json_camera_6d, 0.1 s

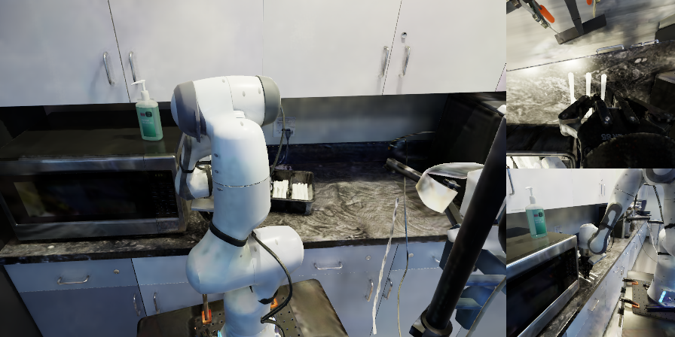R -138 217 1192, 0 85 53, -99 -6 8, 26. Camera 818, 0 -86 -50
{"arm": {"position": [-0.138, 0.217, 1.192], "rotation": [-0.101, 0.529, -0.843, -0.995, -0.055, 0.085], "gripper": 0.026}}

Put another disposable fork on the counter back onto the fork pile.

{"arm": {"position": [-0.141, 0.227, 1.201], "rotation": [-0.127, 0.528, -0.840, -0.992, -0.061, 0.111], "gripper": 0.026}}
